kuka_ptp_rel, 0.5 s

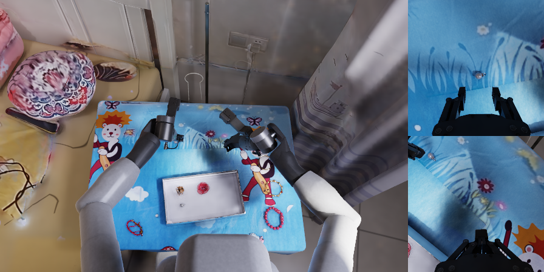R joints 52 28 -64 -72 44 52 14, 551 -71 103, 37 38 -85, 72 -69 0, 0. L joints -57 20 67 -56 -100 54 42, 576 141 68, 29 -4 -95, -15 -99 0, 41. Camera 25 36 1281, 42 -1 -91, 1 -100 2

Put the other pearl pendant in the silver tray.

L: PTP_REL {A1 -0.90, A2 -6.63, A3 5.61, A4 15.13, A5 9.22, A6 -4.26, A7 -14.76}
L: GRIP(39.5)
